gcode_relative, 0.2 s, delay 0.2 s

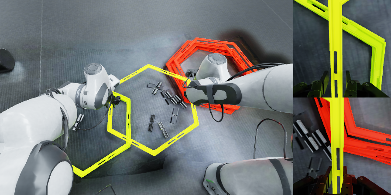R 411 -343 107, 0 0 -100, -31 -95 0, 24. L 556 104 75, 0 0 -100, -30 -95 0, 36. Camera 122 43 925, 43 -16 -89, -35 -94 0

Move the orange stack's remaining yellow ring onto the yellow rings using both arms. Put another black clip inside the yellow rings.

T1 G91 G1 X1.8 Y18.2 Z-1.2 A0.0 B0.0 C0.0 S0.0
T2 G91 G1 X1.9 Y17.7 Z0.7 A0.0 B0.0 C0.0 S0.4
